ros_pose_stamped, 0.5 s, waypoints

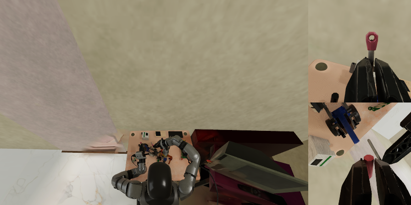R 301 34 170, 4 70 -72, -71 53 47, 9. L 308 137 156, 99 11 7, 9 -96 27, 5. Camera -55 50 1145, 64 0 -77, 2 -100 2
right_pose: {position: {x: 0.3010, y: 0.0336, z: 0.1704}, orientation: {x: -0.349, y: 0.858, z: 0.339, w: 0.162}}
right_gripper: {position: 0.0093}
left_pose: {position: {x: 0.3083, y: 0.1370, z: 0.1556}, orientation: {x: 0.668, y: 0.130, z: 0.730, w: 0.057}}
left_gripper: {position: 0.0050}

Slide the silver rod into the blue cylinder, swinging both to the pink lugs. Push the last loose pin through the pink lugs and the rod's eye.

right_pose: {position: {x: 0.3010, y: 0.0345, z: 0.1708}, orientation: {x: -0.346, y: 0.859, z: 0.342, w: 0.158}}
right_gripper: {position: 0.0000}
left_pose: {position: {x: 0.3224, y: 0.1314, z: 0.1596}, orientation: {x: 0.659, y: 0.147, z: 0.737, w: 0.043}}
left_gripper: {position: 0.0000}
